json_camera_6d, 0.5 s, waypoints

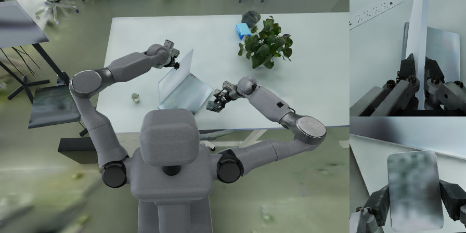R 249 -65 1232, -41 31 86, 27 -85 44, 60. L 19 -302 1167, 34 -6 94, 85 44 -28, 9. Camera 1192, 0 -46 -89
{"right": {"position": [0.249, -0.065, 1.232], "rotation": [-0.870, -0.416, -0.264, 0.275, -0.855, 0.440], "gripper": 0.060}, "left": {"position": [0.019, -0.302, 1.167], "rotation": [0.398, -0.895, -0.199, 0.852, 0.441, -0.283], "gripper": 0.009}}

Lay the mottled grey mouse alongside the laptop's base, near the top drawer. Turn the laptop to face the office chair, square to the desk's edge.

{"right": {"position": [0.249, -0.065, 1.232], "rotation": [-0.871, -0.416, -0.263, 0.275, -0.855, 0.441], "gripper": 0.018}, "left": {"position": [0.029, -0.306, 1.162], "rotation": [0.457, -0.861, -0.225, 0.798, 0.508, -0.324], "gripper": 0.000}}
